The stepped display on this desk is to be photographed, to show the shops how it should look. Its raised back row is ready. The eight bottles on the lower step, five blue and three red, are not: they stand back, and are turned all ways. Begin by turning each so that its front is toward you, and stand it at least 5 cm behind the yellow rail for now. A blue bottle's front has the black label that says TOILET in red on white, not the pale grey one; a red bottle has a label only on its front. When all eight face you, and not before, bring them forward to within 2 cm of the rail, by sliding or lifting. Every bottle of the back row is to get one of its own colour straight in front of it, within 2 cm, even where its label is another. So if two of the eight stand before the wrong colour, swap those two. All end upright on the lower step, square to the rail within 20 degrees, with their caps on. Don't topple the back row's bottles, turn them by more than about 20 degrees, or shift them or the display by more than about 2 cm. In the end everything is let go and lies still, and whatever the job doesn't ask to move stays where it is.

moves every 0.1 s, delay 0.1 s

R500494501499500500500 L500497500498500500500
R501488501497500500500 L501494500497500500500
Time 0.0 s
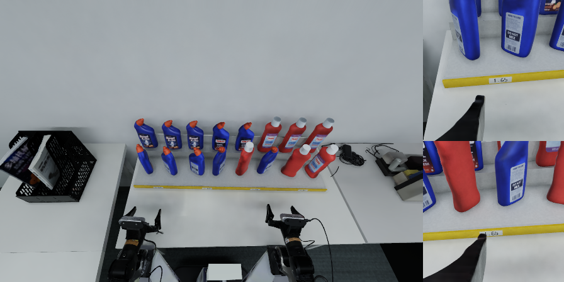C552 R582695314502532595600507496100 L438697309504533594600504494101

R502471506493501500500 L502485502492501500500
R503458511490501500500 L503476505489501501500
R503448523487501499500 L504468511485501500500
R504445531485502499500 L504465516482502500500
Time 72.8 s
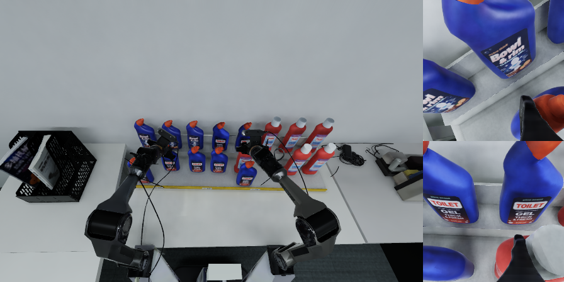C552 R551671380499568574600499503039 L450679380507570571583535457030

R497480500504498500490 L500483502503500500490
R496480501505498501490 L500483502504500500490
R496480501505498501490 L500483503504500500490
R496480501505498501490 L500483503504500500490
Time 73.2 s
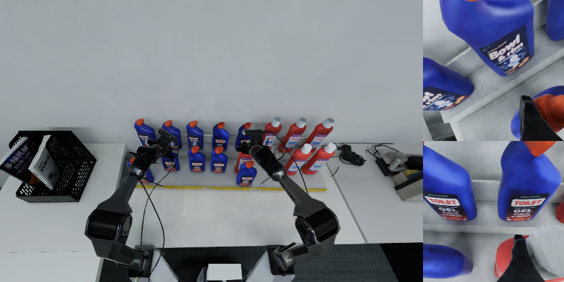C552 R551671380500569572600498502039 L450679379507571570583534457030

R496481501505498501490 L500484503504500500490
R497483502505499501490 L501485503505500500490
R498485502505499502490 L501485504505500499490
R498488501504499502490 L501486504505500499490
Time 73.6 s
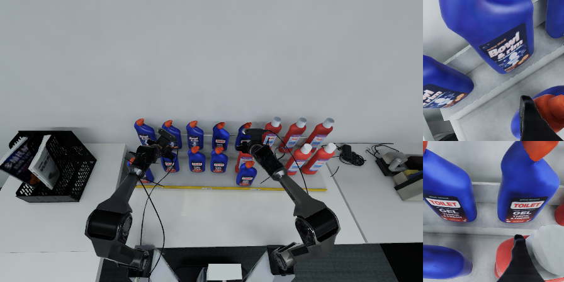C552 R551670380500568573600498502039 L450679379506572569583534456030

R498491501503499501490 L501487504504500499490
R499495501 L501490503504500499490
R499498500 L501494502
L500497501
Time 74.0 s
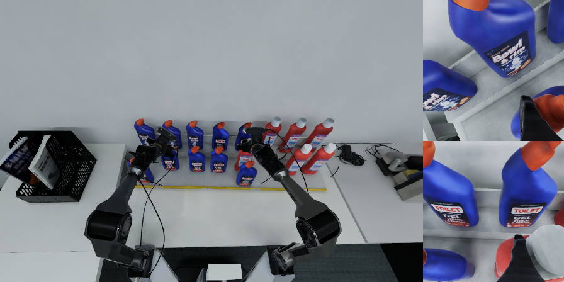C552 R551667380498566575600499503039 L450676380506570571583536457030

hold
L500502499
L500503499
L500503499
R509503499 L501504495498501500490
R518506499499500500490 L502506491
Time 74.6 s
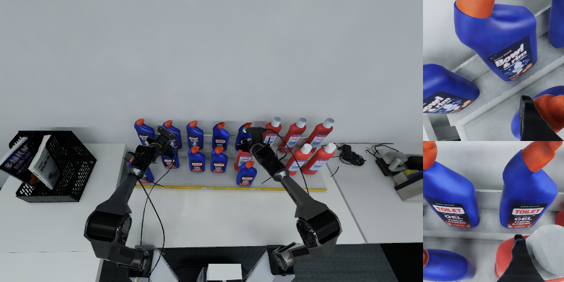C552 R550667380498566575600499503039 L450675380506569572583536458030

R535505498 L502505485
R551505498 L502504481499501501490
R563504494499502500490 L503504474
R567502490 L503503469499501502490
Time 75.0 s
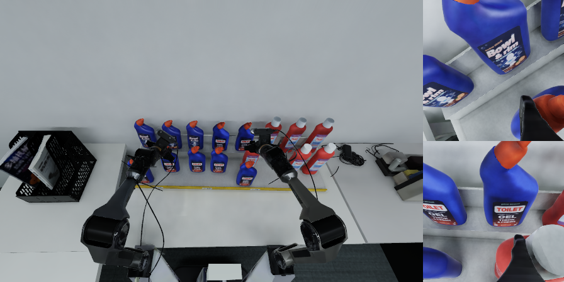C552 R561668380498566575600499504039 L451676375507570571583535457030

R560503478 L502503468
R551504468 L502504469
R533506459499500503490 L501505473499501501490
R519507456498500504490 L501506477
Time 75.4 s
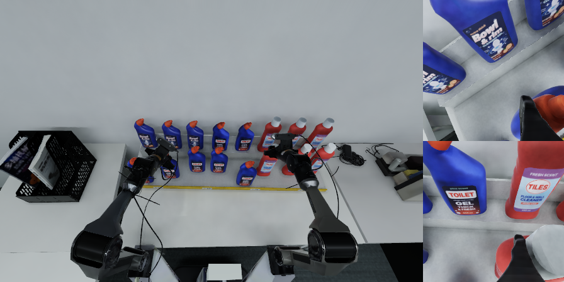C552 R580668374499567575600498503039 L452676366507570571582536456030

R507506465498500504490 L500505484
R502505474498500504490 L500504489
R501510489499500503490 L499509496498500500490
R501514498500501503490 L497514500497500500490
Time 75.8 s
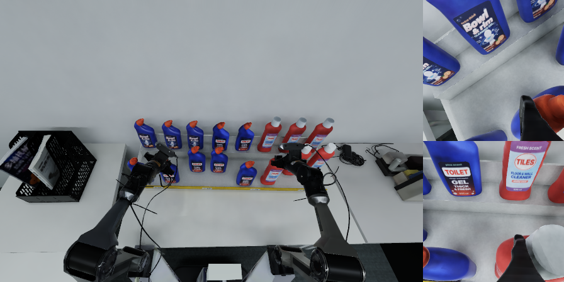C552 R585669361497567574600499505039 L453676359508570571582536456030

R501519502500501503490 L497518501496500500490
R501521503499502503490 L498520501496500500490
R501523501497501503505 L497525499493500501505
R500528498493501504500 L496529496491499502500
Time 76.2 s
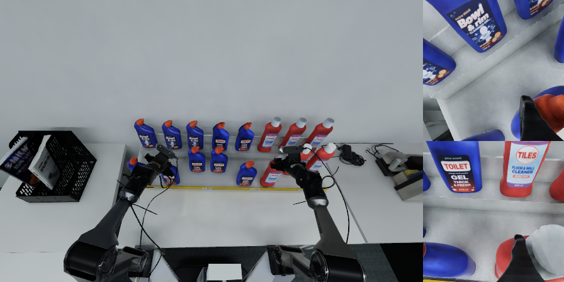C552 R585672361497566575600499505039 L453679359509570570582535455030

R500530497491501504536 L497530495491499502537
R499532495490501504535 L497532494490499502536
R499525490490501503523 L497527490489500502524
R500518484489500503500 L498524486488500503506
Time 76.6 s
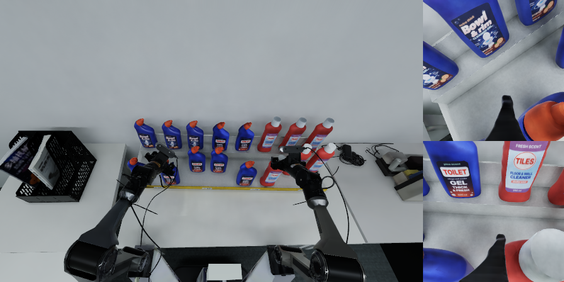C552 R585671361497564577600499504071 L453678360510568572582535456062

R507503477490503504500 L509516487489502502500
R514489472491507503500 L519508490490504501500
R528485482493512503500 L535503499491507499500
R540488493493515503500 L546504507491508499500
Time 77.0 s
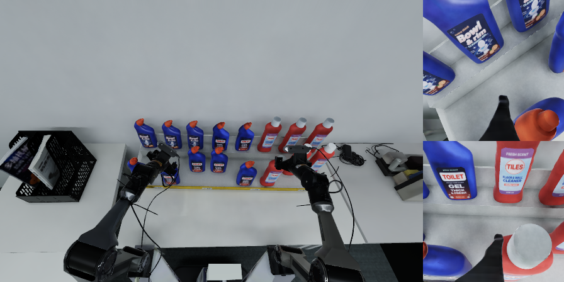C552 R589663357501563578600498501073 L457674360513567573581535453065

R554502511493519503500 L553510514490509499500
R563514525493522504500 L555516517489509499500
R559531532493522505500 L546520515488509500500
R553538533494522505500 L539522512489508501500
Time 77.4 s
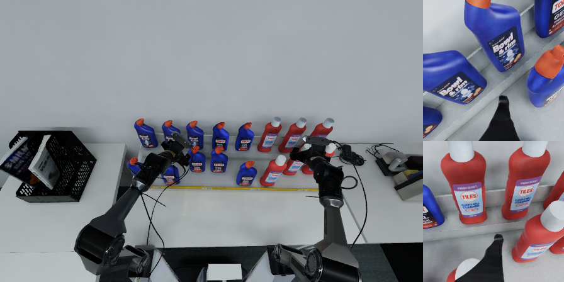C552 R606652362518558579598497480073 L475666368525564573578532446065

R537539524494517505500 L526524506489507503500
R526537516494514505500 L518525502490506503500
R514534507493509505500 L509529498489504504500
R507533503492505505500 L504532496489502505500
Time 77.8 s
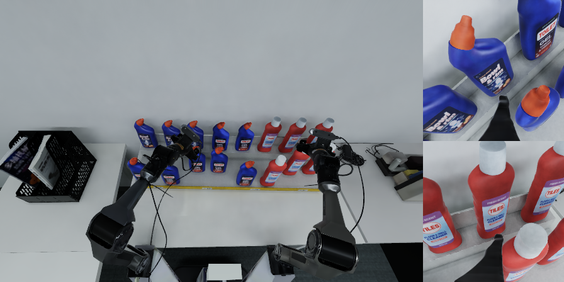C552 R617655370532556577593498463073 L484662373532562572575530441065

R503533501491503505500 L501534494488501505500
R501534500491502505500 L500535493488501505500
R501534500491501505500 L499535493488501506500
R501534500490501505500 L499535494488501506500
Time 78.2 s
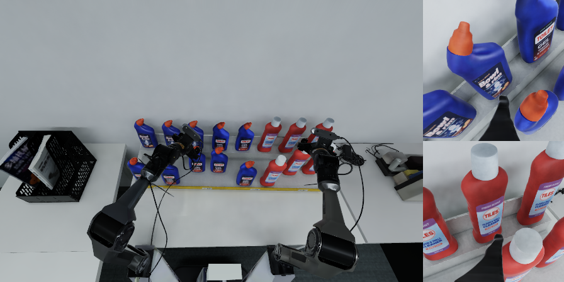C552 R619655371534555577592498461073 L485662373532562571574530440065

R500531499491501504500 L499530494490501505500
R499523497493501504500 L499520495494501503500
R499513497496501503500 L499510497497500501500
R500505498 L499506498
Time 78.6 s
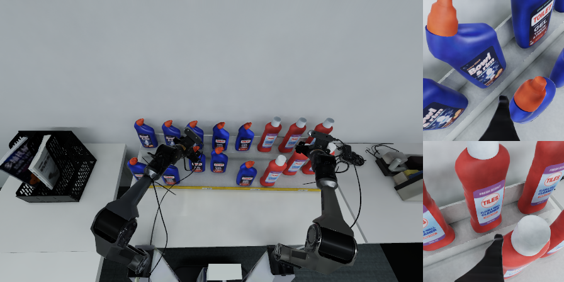C552 R619662371532561572592498461073 L485669372530569566573528437065

L500503499
L500502499
hold
hold
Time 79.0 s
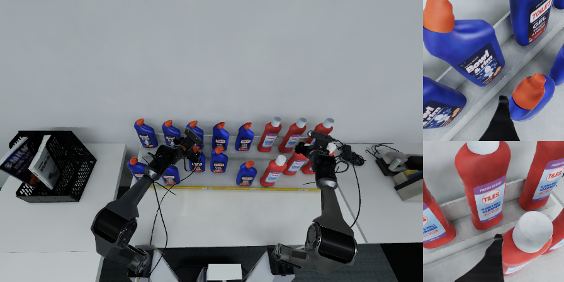C552 R619663371532562571592499460073 L484670372530570565573527437065

hold
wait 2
R503505505 L502505506
R507510510501500499500 L505510511501500500500
R511516516501500499496 L508517517502500500495
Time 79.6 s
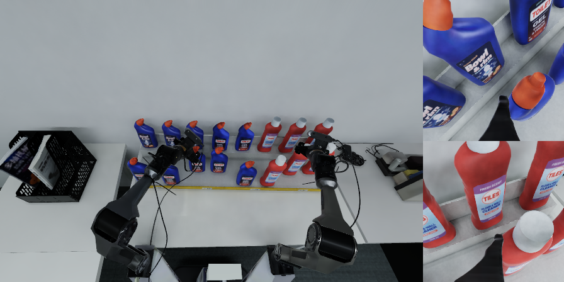C552 R619664371532563571592499460073 L485672372530571564573527437065

R514519520 L510519521503500499495
R512515518502501499488 L509515518503500499488
R510510514502501499490 L507511515502500499490
R507503508502501499460 L505504509502501499460
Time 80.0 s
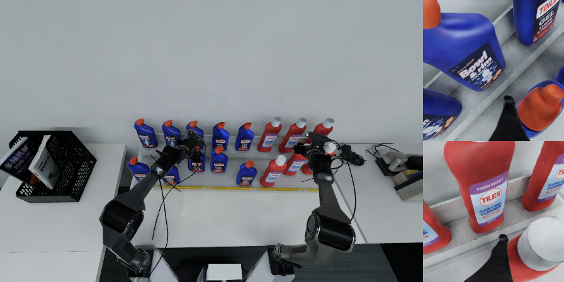C552 R621671376531563571592499460063 L487679377529571564573527437055

R506498505502501498460 L503499506502501499460
R505495503502500498460 L502495505503501499461
R504494502502500498462 L502497503502500500469
R504495502502500498462 L501497503502500500469
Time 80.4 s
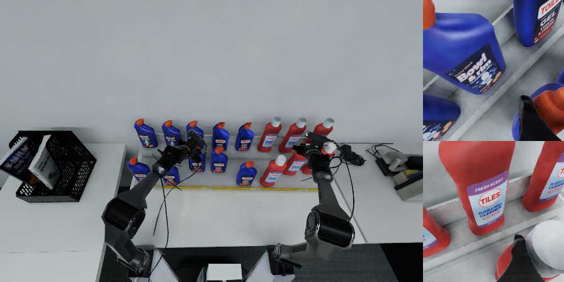C552 R622672377531564571591500459039 L488680378530570564573527437031

R504495502502500498462 L501497503502500499469
R502484503 L501486502
R499474503503499498490 L501476501
R499475502503499499490 L501478501
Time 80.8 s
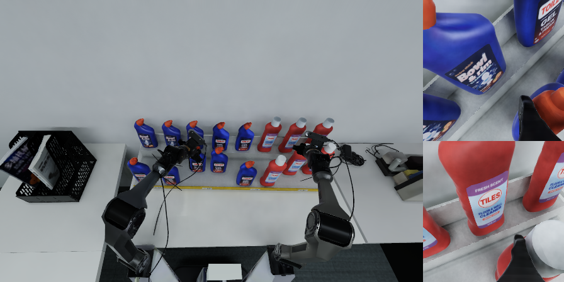C552 R622672378531564570591500459039 L488680378530571564573527437031

R499477502504499498490 L500479501
R499477503505499498490 L500479502504500499490
R499477504506500498490 L500479503505500498490
R499477504506500498490 L500479503505500498490
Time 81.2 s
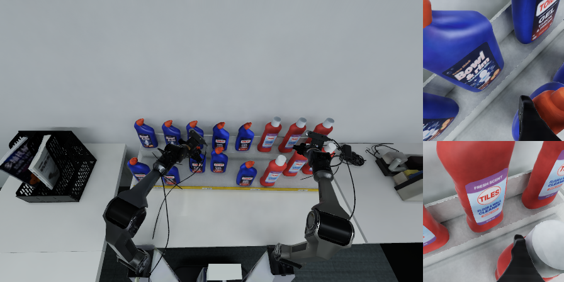C552 R622672377531566568591499460039 L488680378529573562572526436031

R499477504506499498490 L500479503505500498490
R499478504506499498490 L500480503505500498490
R499480504506499498490 L501481503505500498490
R498484503505499499490 L501483504505500498490
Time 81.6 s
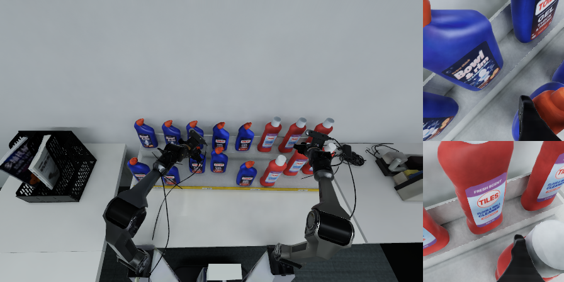C552 R622670378532565569591499459039 L488680377529573562572525436031

R499488502504499499490 L500485503505500498490
R499492501 L500490502504500499490
R499495501 L500494502
R499498500 L500498502
